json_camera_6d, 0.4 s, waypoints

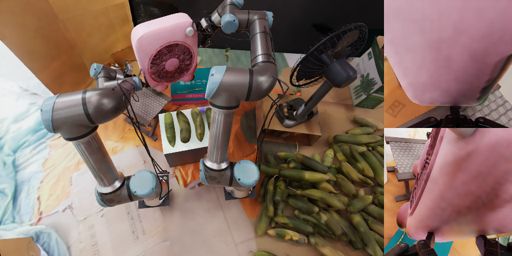R 19 -496 1115, -61 30 73, -45 -89 -1, 62. L -284 -264 1206, 66 9 74, 42 77 -47, 0. Camera 1249, -2 -46 -89
{"right": {"position": [0.019, -0.496, 1.115], "rotation": [-0.652, 0.337, -0.679, -0.453, -0.892, -0.007], "gripper": 0.062}, "left": {"position": [-0.284, -0.264, 1.206], "rotation": [0.617, -0.626, -0.476, 0.423, 0.774, -0.471], "gripper": 0.000}}

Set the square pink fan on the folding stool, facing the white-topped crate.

{"right": {"position": [-0.097, -0.464, 1.107], "rotation": [-0.474, 0.456, -0.753, -0.625, -0.777, -0.077], "gripper": 0.062}, "left": {"position": [-0.346, -0.182, 1.159], "rotation": [0.523, -0.738, -0.426, 0.630, 0.672, -0.390], "gripper": 0.000}}
